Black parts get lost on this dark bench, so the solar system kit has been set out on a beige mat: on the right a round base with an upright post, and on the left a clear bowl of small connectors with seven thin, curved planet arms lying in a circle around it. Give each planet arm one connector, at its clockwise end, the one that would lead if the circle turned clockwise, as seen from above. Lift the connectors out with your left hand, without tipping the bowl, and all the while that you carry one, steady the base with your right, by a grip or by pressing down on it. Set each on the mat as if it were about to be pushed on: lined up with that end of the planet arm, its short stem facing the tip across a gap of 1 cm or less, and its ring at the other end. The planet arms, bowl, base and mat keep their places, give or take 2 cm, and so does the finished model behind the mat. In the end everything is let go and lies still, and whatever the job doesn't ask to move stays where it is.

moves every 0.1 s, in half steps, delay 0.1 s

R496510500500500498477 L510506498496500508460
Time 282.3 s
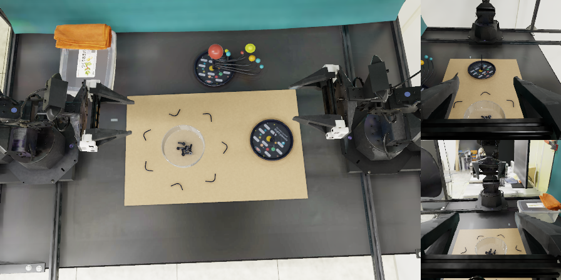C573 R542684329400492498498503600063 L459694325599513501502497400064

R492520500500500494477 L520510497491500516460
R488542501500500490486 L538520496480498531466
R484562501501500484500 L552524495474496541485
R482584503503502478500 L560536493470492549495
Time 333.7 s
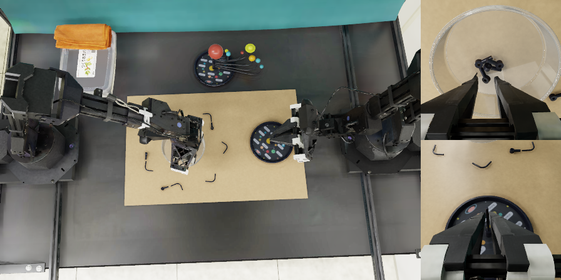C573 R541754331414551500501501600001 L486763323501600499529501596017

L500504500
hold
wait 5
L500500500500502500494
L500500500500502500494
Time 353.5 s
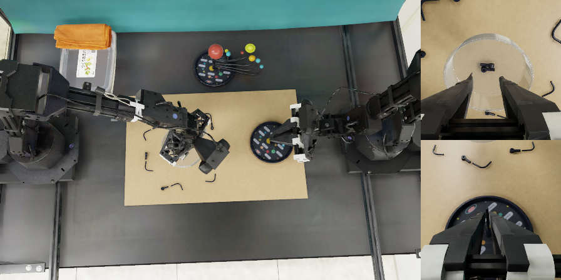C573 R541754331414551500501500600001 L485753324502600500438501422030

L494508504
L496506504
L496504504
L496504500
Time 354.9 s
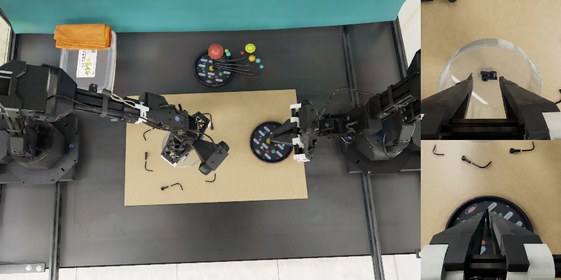C573 R541754331414551500501500600001 L485760325502600500437501423030

L496512502
L496510500
L496510502
L496510502
L496510500
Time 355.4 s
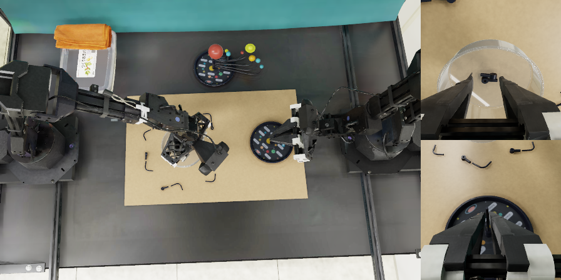C573 R541754331414551500501500600001 L485761325502600500437501423030

L496508502
L498504502
hold
hold
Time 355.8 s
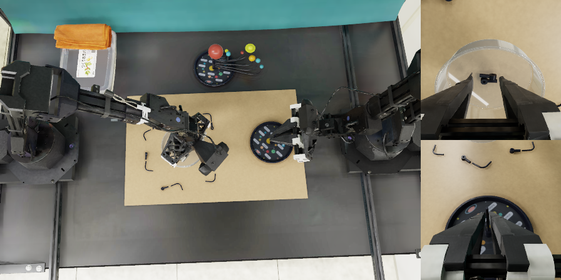C573 R541754331414551500501500600001 L485762325501600500437500423030

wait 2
L500504498
L500510496
L502510498
L500512498
L500510496
L500508496
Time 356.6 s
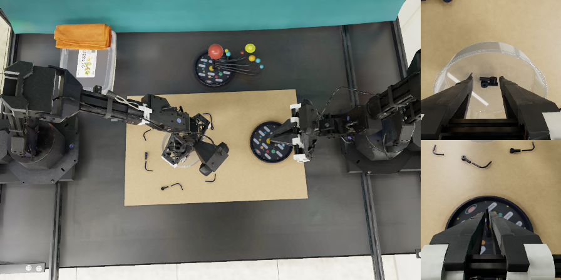C573 R541754331414551500501500600001 L485763325501600500437500423030

L500504498
hold
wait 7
L500500498500500500494
L500500500500500500494
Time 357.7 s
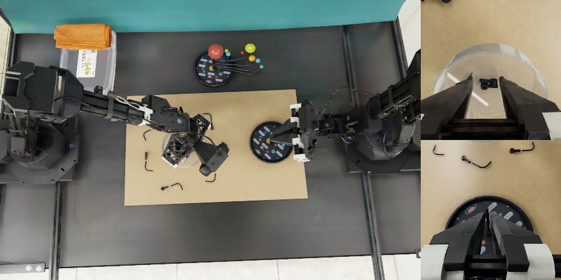C573 R541754331414551500501500600001 L485764325501600500437500423028

L500500498500500500487
L500500498500500500487
L500500500500500500488
L500500498500500500489
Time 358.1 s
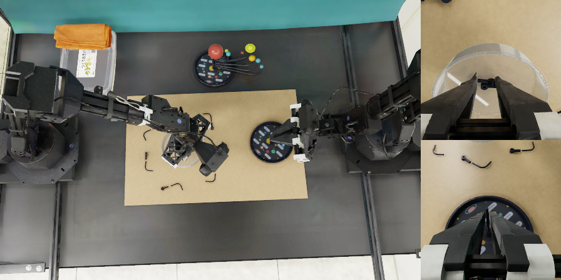C573 R541754331414551500501500600001 L485764325501600500437500423020

L500500500500500500494
L500500498500500500494
L500492500500500500494
L500484500500500500504
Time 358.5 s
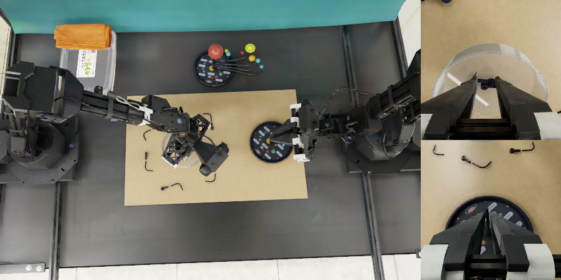C573 R541754331414551500501500600001 L485764325501600500437500423020

L502470498
L504460494
L517440473502522494500
L530424451504544490500
